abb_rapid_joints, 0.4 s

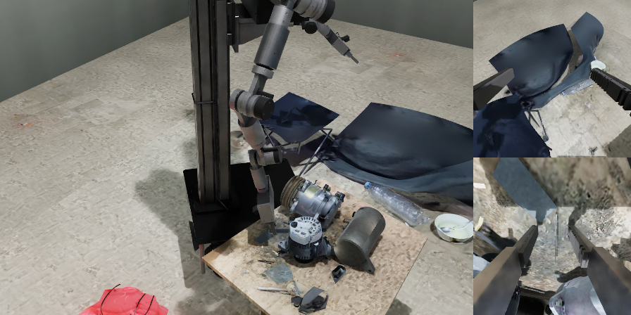R joints 63 -66 -123 -61 -30 19 -99, 10 -404 28, 24 -6 -97, 23 97 -1, 36. L joints -78 -88 103 -100 17 43 -20, 585 399 285, 73 2 -68, 1 -100 -3, 92. Torso joints 666. Base. Camera -390 -1744 1281, 16 81 -56, 98 -19 0
T_ROB_R: MoveAbsJ [62.6,-66.4,-123.4,-60.7,-30.0,19.1,-98.8], vmax, fine, tool0;
T_ROB_R: g_MoveTo 35.9;
T_ROB_L: MoveAbsJ [-78.1,-88.3,103.1,-100.1,17.1,43.1,-20.1], vmax, fine, tool0;
T_ROB_L: g_MoveTo 92.0;
Set_torso [665.8];
Set_base [0.0,0.0,0.0];

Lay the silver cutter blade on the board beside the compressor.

T_ROB_R: MoveAbsJ [63.9,-67.4,-123.4,-57.9,-31.1,17.7,-98.0], vmax, fine, tool0;
T_ROB_R: g_MoveTo 36.0;
